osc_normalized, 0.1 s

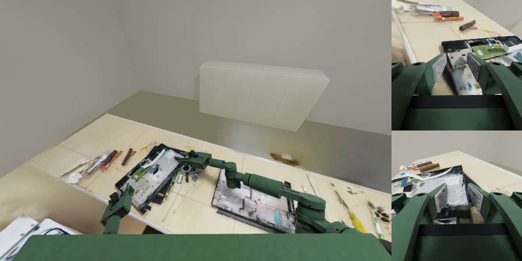R 635 115 44, 48 79 -38, 81 -56 -15, 44. L 427 386 36, 75 36 -56, 55 -81 21, 44. Base. Camera 111 2 724, 75 1 -67, 0 -100 -1

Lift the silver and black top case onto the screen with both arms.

[-0.003, 0.001, 0.000, 0.000, 0.000, 0.000, 0.02, 0.000, 0.000, 0.000, 0.000, 0.000, 0.000, 0.01, 0.000, 0.000, 0.000]
